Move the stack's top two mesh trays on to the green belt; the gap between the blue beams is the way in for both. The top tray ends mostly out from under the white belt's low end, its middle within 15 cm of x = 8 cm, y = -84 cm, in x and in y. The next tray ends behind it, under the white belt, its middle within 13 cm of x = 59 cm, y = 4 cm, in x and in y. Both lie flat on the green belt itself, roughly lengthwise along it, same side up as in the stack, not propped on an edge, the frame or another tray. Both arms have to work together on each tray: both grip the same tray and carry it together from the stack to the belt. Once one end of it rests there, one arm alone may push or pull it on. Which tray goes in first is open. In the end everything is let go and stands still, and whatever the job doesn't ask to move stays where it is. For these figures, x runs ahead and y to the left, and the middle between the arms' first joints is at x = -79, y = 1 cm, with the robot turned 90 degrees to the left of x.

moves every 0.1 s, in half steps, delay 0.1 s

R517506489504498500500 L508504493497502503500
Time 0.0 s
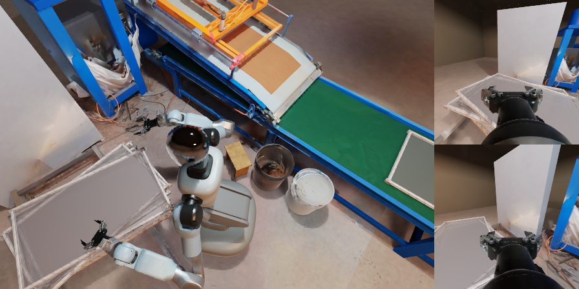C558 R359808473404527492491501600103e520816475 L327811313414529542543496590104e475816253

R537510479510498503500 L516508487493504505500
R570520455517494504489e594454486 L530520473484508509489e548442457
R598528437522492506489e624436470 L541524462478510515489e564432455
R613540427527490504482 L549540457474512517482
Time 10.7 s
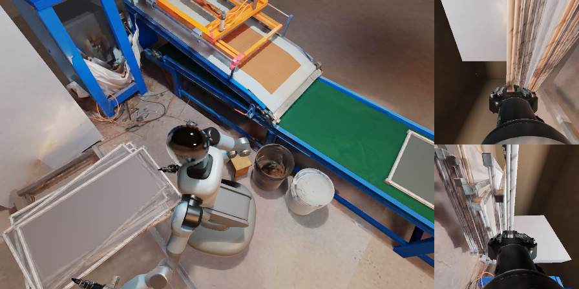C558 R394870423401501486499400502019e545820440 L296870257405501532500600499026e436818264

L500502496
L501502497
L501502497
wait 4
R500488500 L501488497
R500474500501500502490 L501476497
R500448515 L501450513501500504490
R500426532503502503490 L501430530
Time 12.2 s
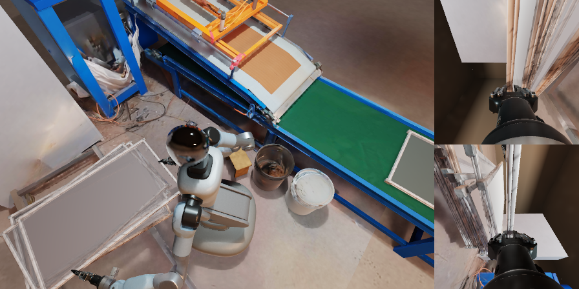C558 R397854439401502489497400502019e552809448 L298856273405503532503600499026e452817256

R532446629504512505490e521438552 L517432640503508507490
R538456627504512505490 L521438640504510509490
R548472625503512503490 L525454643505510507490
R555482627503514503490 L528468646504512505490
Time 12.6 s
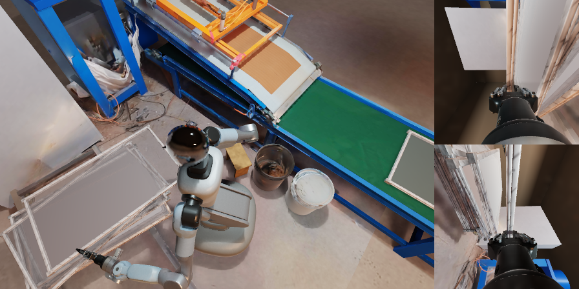C558 R405848463400502496498400502019e557798455 L302849299407503537502600499026e457819256

R562488624503516503490 L532472649504512505490
R567490620503516503490 L531472647503512507490
R574490615503516503490e516458509 L533472648505514507490
R579488613503516503490e516458507 L535470647504514505490e488518524
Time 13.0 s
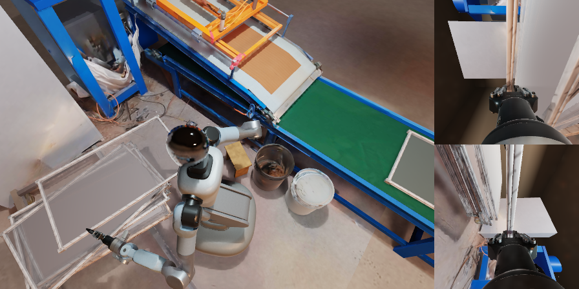C558 R420848486400502506498400502019e561790455 L309850327410503543503600499026e458823261

R585488606503518503490 L537466647505516507490e486518525
R589488604503520503490 L538466649505518507490
R595490598501520504490 L540468648504516505490
R599488596501520504490 L542466647505516507490
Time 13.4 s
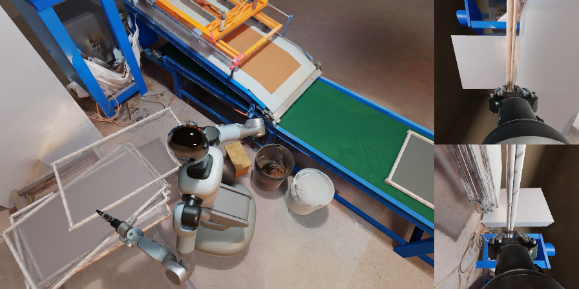C558 R438848505402502518498400502019e564783453 L317850354414504552503600498026e456828267

R605488590503520503490 L544464648505518507490
R609488584503522503490 L544466648505520507490
R613488578503524503490 L546464647505520507490
R615488572503522503490e511478485 L548466647505520507490
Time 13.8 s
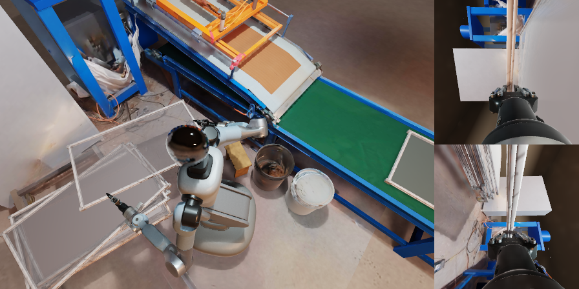C558 R460848521405502532498400502019e567779449 L326849381421503561502600498026e453832276

R619488567503522503490e511478485 L552466645506522504490
R621488561503524503490 L553466643506522504490e465514548
R625488554503526503490 L555468642506522504490e464512549
R629488548503526501490 L557466643505524507490
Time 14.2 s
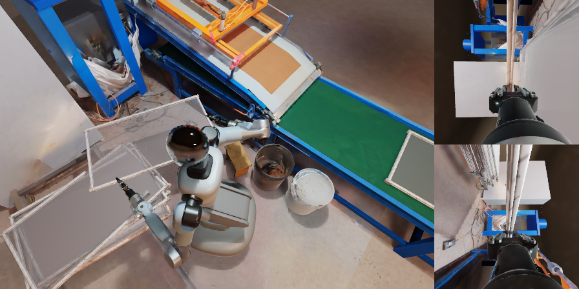C558 R484848532411502546499400502020e570776444 L336849407430503571502600498026e448836286

R630488541503526501490 L559466642507524506490
R630488534503526503490 L560466640506524504490
R626488525503526503490e507488480 L560466635506524504490
R624488519503526503490e507488480 L561466631506524504490
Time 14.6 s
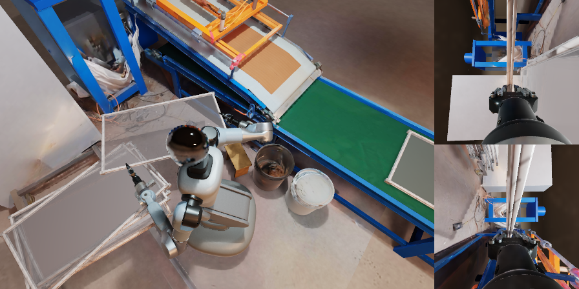C558 R511847538421502561499400502020e572774437 L347848433442503581502600498027e442838297

R618492511503524501490 L562468622506524504490e455496555
R616494505503526501490 L562470617506524504490e452490552
R610498501503524503490 L561474609506522504490
R604502497505522502490 L559478605506522504490
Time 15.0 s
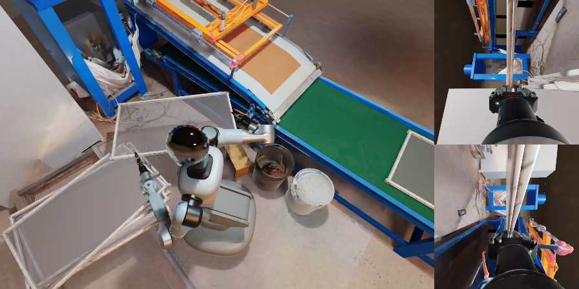C558 R534849538432503573499400502020e573774432 L359849454454503589502600497027e436837307

R587510497505520502490 L553486589506518504490
R574512496503518503490 L545492575506516504490e465486542
R546518501503510503490 L528498549506510504490e465486527
R523522504503506503490 L517502532506508504490
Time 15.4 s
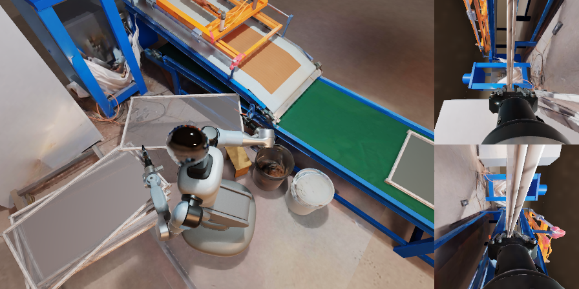C558 R548853537440502580499400502020e572778429 L367853467463503593501600498027e432836315

R509520505 L507498519505504502490
R503514503 L503494514
R503508503 L504486511e484492504
R503504501 L504482509e484492502
